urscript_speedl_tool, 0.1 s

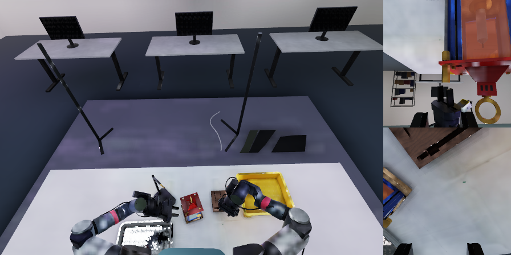R 160 1156 390, -26 96 -8, 84 19 -50, 45. L -121 1127 381, 83 56 4, -5 1 100, 25. Camera 1337, -2 73 69, 100 3 0

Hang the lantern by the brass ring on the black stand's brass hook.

speedl(in_tool([-0.072, 0.221, -0.021, -0.45, 0.36, -1.11]), a=5) # right
rq_move(0) # right
speedl(in_tool([0.000, 0.000, 0.000, 0.00, 0.00, 0.00]), a=5) # left
rq_move(116) # left
